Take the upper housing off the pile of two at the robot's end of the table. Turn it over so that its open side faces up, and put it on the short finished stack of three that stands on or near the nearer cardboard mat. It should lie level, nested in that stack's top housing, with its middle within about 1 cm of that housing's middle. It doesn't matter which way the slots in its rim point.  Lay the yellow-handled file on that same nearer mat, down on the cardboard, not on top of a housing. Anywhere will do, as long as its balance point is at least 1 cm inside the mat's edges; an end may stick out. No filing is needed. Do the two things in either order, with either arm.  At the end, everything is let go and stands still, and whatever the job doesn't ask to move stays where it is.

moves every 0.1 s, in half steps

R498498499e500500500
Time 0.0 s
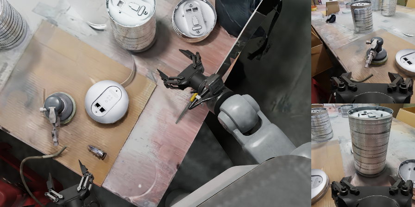C580 R513791336443556560573501568090e612740217 L439789257464555575591504541089e499720123

R490494497504494497500e501500503
R479488493509486496500e504500505
R470480488515480494500e505500507
R462478481517474494500e507500508
R455478473519470490500e508500511
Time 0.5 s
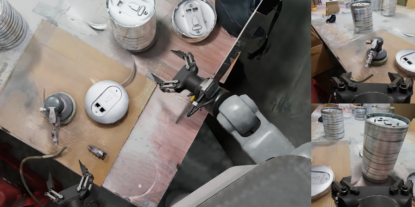C580 R506788333437553556561489579090e613740218 L439789257464555575591504541089e499720123

R455482466521464487500e507502516
R451486457522458485500e509502516
R456496451523456479500e510502519
R462504440522454476500e512500520
R471514436522452473500e513500518
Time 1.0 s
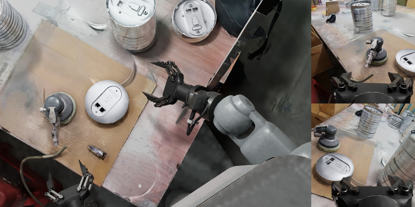C580 R496788319428557540522464591090e615740222 L439789257464555575591504541089e499720123

R486528435522452469500e513500518
R501536436522452464500e512500520
R517544441521452462500e512500520
R533550449519456458500e512500520
R550552459518460455500e512500520
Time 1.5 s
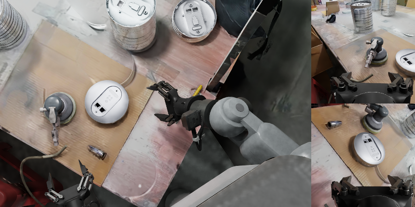C580 R500799305437574524474451583090e618740226 L439789257464555575591504541089e499720123

R559548471518462455500e510498519
R570544484518466455500e511498517
R574536495516472459500e509498516
R576528503515476460500e509498516
R573520508514480462500e507500516
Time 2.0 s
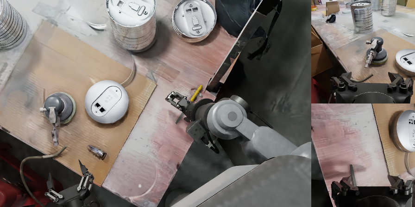C580 R521811301468592522431461561090e620739230 L439789257464555575591504541089e499720123

R565512511511484467500e506500515
R552506513509488475500e503500511
R539502512508492482500e502500508
R521498507504496489500e502500505
R505498503e500500504
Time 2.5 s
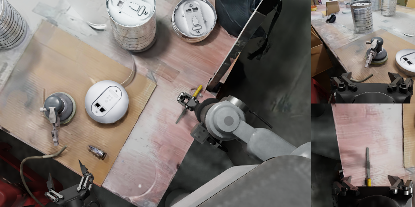C580 R532812303483595526420471553090e621739232 L439789257464555575591504541089e499720123

R500498504
hold
hold
hold
R499506502497498496460
R496514503494498494460
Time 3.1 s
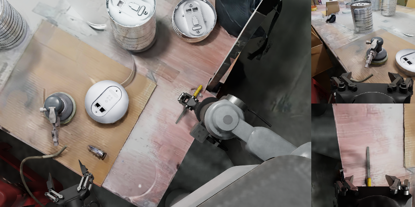C580 R532813304484596525419473553071e620740234 L439789257464555575591504541089e499720123

R494520503492500493460
R494522503491500491461
R492522502494498494473e485514535
R491518504497498498485e497506530
R500516504
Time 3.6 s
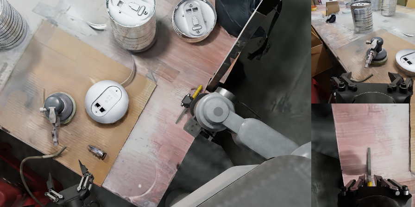C580 R531818304489597520418480553024e617743240 L439789257464555575591504541089e499720123

R500514504
R497516501
R497512501
R497510501e502500517
R497508501e504500518
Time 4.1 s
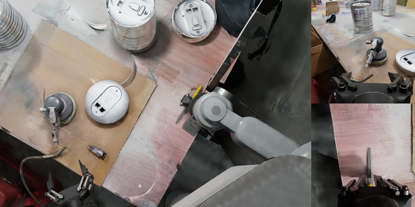C580 R530821305489597520418480553023e617744241 L439789257464555575591504541089e499720123

R502506501499500497478
R503504499498500499478
R500502500500500500487
R500502500500500500494
R500502500500500500494
R501502498500500500494
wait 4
R498492499501498503494
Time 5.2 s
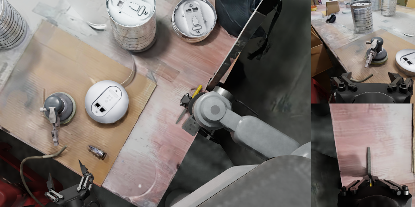C580 R530821305489597520417480553007e617743243 L439789257464555575591504541089e499720123

R493482501503496506494
R477472505503492511494
R464468507504488514494
R447470514507484513494
R436474517505482512494e495506543
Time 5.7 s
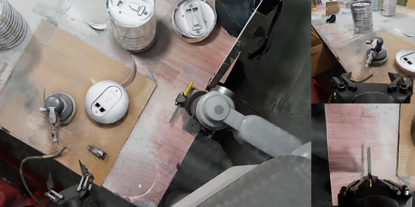C580 R522815306478595521415471543007e618743245 L439789257464555575591504541089e499720123

R445482513503486511494e493504542
R446490518503486506494
R435496514503484504494
R429494518503484506494
R427498517503484506494
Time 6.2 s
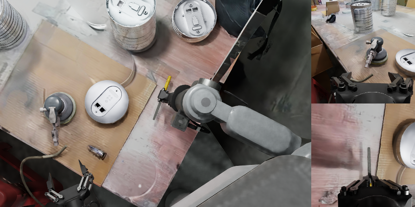C580 R507813309470593520411465530007e613746254 L439789257464555575591504541089e499720123

R432502515502486505494
R440500513500490504494e466510541
R452504512501492503494e472508539
R463510514502492501494
R471512511
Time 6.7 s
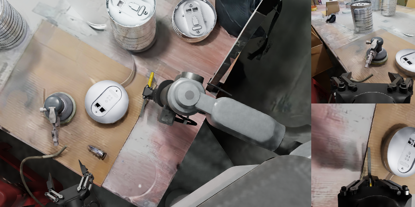C580 R496816312466593517410463523007e605748261 L439789257464555575591504541089e499720123

R477506508500498500494
R484506505
R488510505499498497494
R489512503e488500518
R488510505e489500519
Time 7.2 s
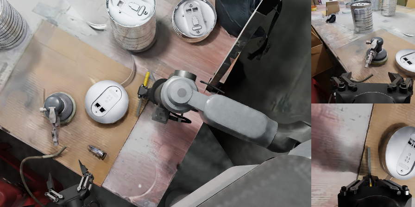C580 R492818313467593517409464522007e602749264 L439789257464555575591504541089e499720123

R492512507499500497494
R496512507
R494504503
R494500499
R493498501
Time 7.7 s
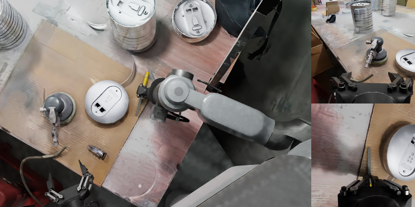C580 R492821314469594516408466522007e601749265 L439789257464555575591504541089e499720123

R495498502
R496498503
R495498502
R495498502
R497498501
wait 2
R497496501500500500519
R497496501500500500519
R497494501500500500515
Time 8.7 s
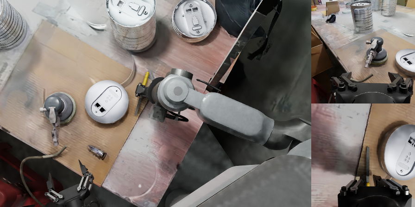C580 R491820314468593517409465522021e600749266 L439789257464555575591504541089e499720123

R503496499500500500505
R508482493
R515470490
R529460480499506497500e530488503
R546458471499512497500e541486495
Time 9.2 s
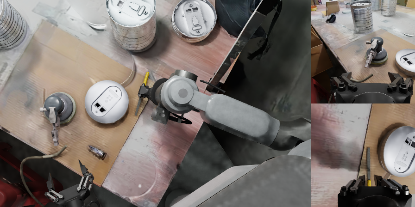C580 R495813312470594518409466525024e604748264 L439789257464555575591504541089e499720123

R563472457500520496500
R579488448499528493500
R585500437498530495500
R587502438498530495500e561476440
R590506436498532492500e557472442
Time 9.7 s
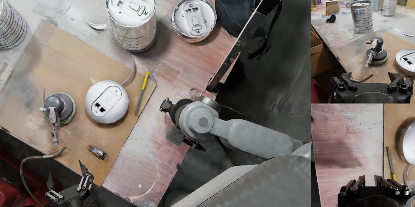C580 R514810300480595525418469548024e617744252 L439789257464555575591504541089e499720123

R588504437498532492500
R582506434497528494500
R581504437497528494500
R562504454498522495500e518474402
R543502464497516496500e499482399
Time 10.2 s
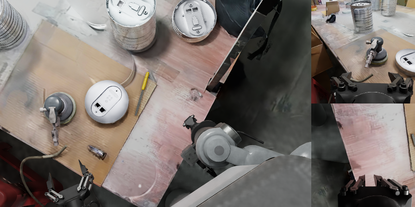C580 R533811289491595529430473566024e625737236 L439789257464555575591504541089e499720123

R521502475496512500500
R505500487
hold
hold
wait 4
L500498504501500498500e499502502
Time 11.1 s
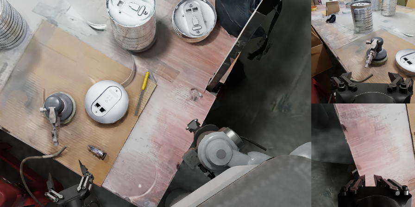C580 R534811286492596528432474569024e624736229 L439789257464555575591504541089e499721123

L503494515507496495500e497506505
L506488531515492490500e495512509
L511486543520488484500e492520514
L509480553525484480500e489524519
L509480558527482476500e485530524
